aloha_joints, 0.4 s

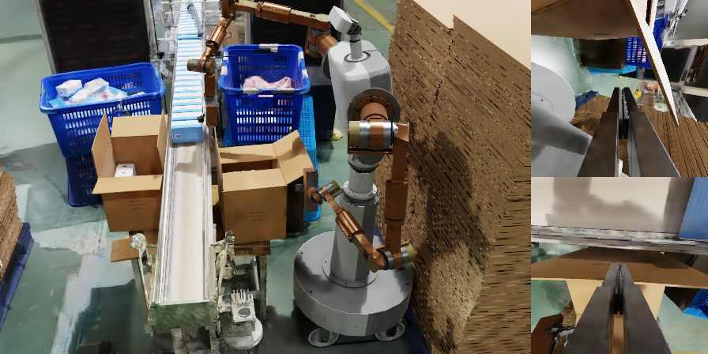R joints 17 55 -15 -88 98 64 63, 497 -237 452, 4 8 -100, 7 -99 -8, 0. L joints 80 88 -32 -108 -33 36 -57, 116 -34 304, -3 -91 -41, 0 -41 91, 0. Camera 458 1622 1490, -9 -82 -56, -99 10 0
[1.390, 1.544, -0.565, -1.890, -0.578, 0.633, -0.999, 0.00, 0.295, 0.959, -0.256, -1.544, 1.716, 1.116, 1.094, 0.00]

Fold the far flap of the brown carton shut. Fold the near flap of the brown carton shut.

[1.369, 1.645, -0.567, -1.846, -0.509, 0.682, -1.029, 0.00, 0.243, 0.983, -0.284, -1.559, 1.655, 1.052, 1.147, 0.00]
